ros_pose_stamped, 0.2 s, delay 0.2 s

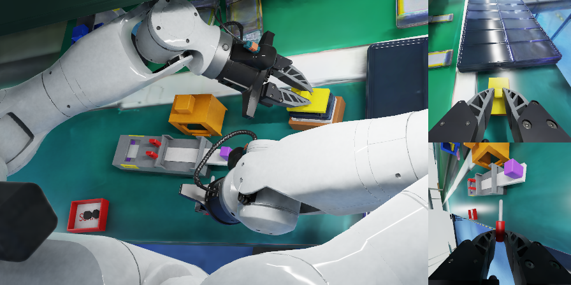R 184 76 86, 4 72 -69, -3 -69 -72, 15. L 389 -69 88, -6 -60 -79, -99 11 -1, 14. Camera 19 -339 817, 32 48 -82, 17 -88 -45
right_pose: {position: {x: 0.1840, y: 0.0758, z: 0.0858}, orientation: {x: -0.920, y: 0.022, z: -0.010, w: 0.391}}
right_gripper: {position: 0.0148}
left_pose: {position: {x: 0.3893, y: -0.0687, z: 0.0883}, orientation: {x: 0.633, y: -0.705, z: 0.216, w: 0.236}}
left_gripper: {position: 0.0139}

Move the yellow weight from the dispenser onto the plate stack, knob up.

right_pose: {position: {x: 0.1840, y: 0.0759, z: 0.0858}, orientation: {x: -0.920, y: 0.022, z: -0.010, w: 0.391}}
right_gripper: {position: 0.0000}
left_pose: {position: {x: 0.3898, y: -0.0678, z: 0.0781}, orientation: {x: 0.634, y: -0.702, z: 0.214, w: 0.245}}
left_gripper: {position: 0.0000}
